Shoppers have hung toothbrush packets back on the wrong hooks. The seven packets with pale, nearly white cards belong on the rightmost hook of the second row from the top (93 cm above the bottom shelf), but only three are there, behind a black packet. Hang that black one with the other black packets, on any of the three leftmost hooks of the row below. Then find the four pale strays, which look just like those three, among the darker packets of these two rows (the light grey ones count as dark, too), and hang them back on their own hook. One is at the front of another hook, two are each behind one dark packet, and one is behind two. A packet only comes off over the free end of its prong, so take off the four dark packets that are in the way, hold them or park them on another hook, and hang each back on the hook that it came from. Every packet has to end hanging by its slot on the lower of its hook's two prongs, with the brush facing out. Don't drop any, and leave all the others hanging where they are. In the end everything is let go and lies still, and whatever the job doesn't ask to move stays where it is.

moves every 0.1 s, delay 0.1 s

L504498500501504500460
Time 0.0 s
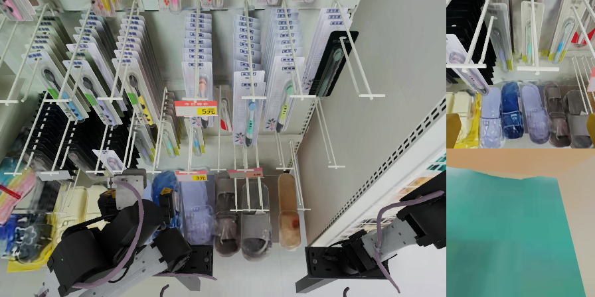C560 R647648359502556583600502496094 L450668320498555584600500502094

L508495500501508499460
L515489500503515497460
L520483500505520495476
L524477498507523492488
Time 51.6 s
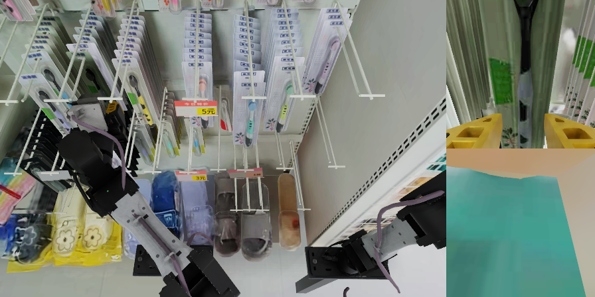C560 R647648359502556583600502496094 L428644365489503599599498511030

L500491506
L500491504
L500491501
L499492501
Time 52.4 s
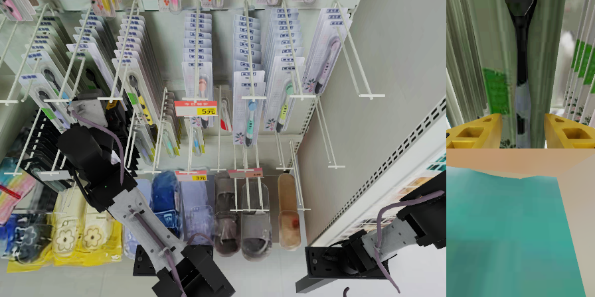C560 R647648359502556583600502496094 L428642366490502599599499510030

L500498500
hold
hold
hold
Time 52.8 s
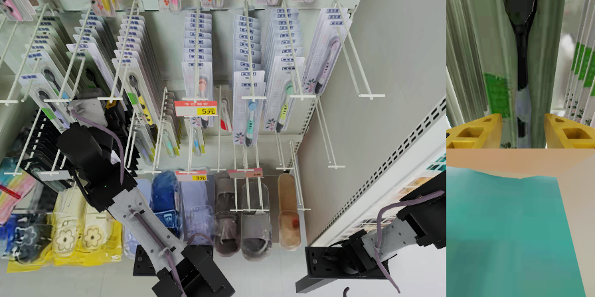C560 R647648359502556583600502496094 L428642366490501599599499510030

hold
L500499500500500500470
L500499500500500500470
L500500500500500500483
L500500500500500500483
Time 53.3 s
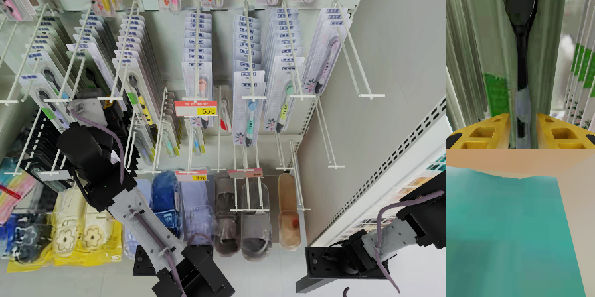C560 R647648359502556583600502496094 L428641366490501599599499510018

L500501500500500500483
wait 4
L506500496500503500490
L512499492499506500490
L513498482500506500490
L512497472500506501490
L509498465500504501490
L508502464500503500490
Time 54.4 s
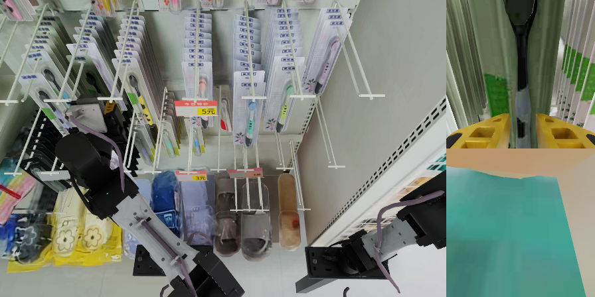C560 R647648359502556583600502496094 L429640359492502600600499508018

L509503463500501500490
L509503463500499501490
L509503464500497501490
L508503466500495501490
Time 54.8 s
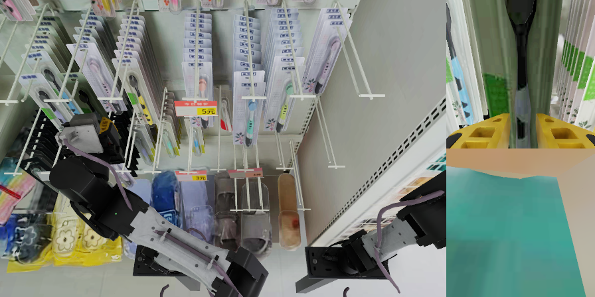C560 R647648359502556583600502496094 L429639346485501599599498515018

L505504469500491500490
L501504471500488499490
L499504477502488501490
L499503482503488504490
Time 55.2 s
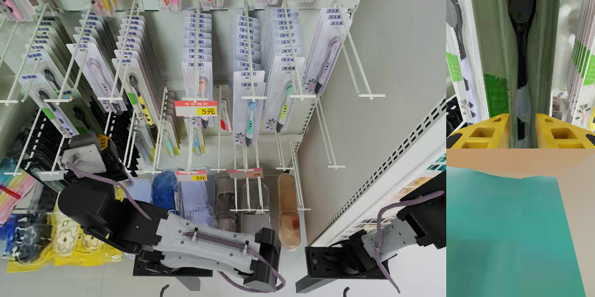C560 R647648359502556583600502496094 L430638335469498595595502531018

L485504490503492505490
L469510496502495503490
L471512499500497498490
L474513500499499494490
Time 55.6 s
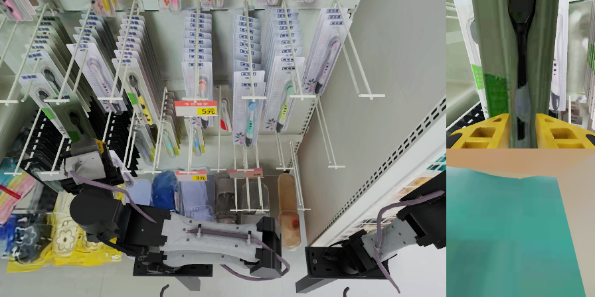C560 R647648359502556583600502496094 L424637334466494594593509535017

L477511502498500495490
L481510502497501493490
L488506502497502491490
L490499500498499496490
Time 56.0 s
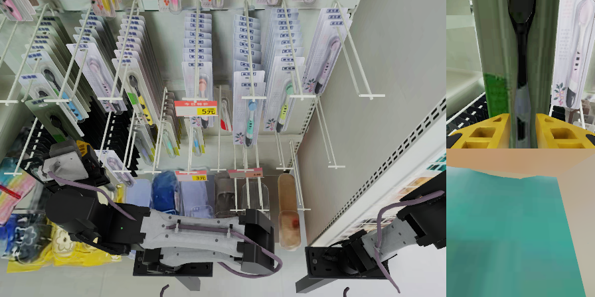C560 R647648359502556583600502496094 L417640335465499594594499535017

L487497498498496501490
L485501497498494501490
L485501497499494502490
L486501497499494502490
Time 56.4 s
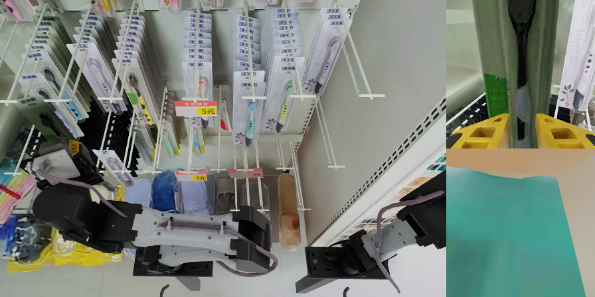C560 R647648359502556583600502496094 L413640334461500592592499539017

L489500497499495502490
L491500500499496501490
L493498503498496502490
L493497505498495502490
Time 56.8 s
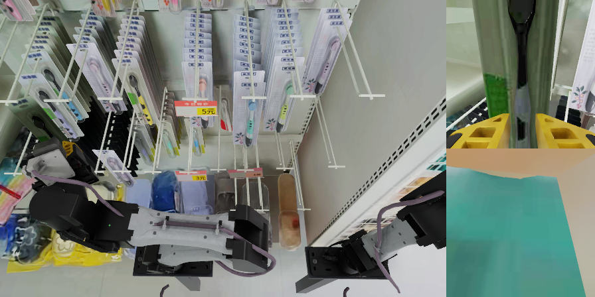C560 R647648359502556583600502496094 L411640335459500591591498541017

L493497504498494502490
L493500501499495501490
L494501499499496501490
L496502499
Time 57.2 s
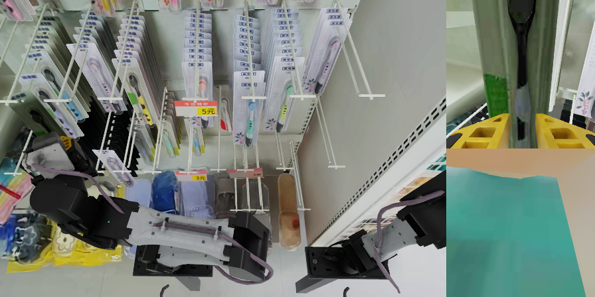C560 R647648359502556583600502496094 L410639336455500589589500545017

L498502499
hold
hold
hold
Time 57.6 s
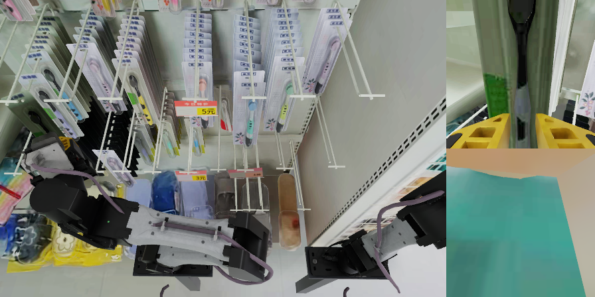C560 R647648359502556583600502496094 L410639336454500589589500546017

L498501501499498500490
L497501503499497500490
L497501506500496499490
L497501506500496499490
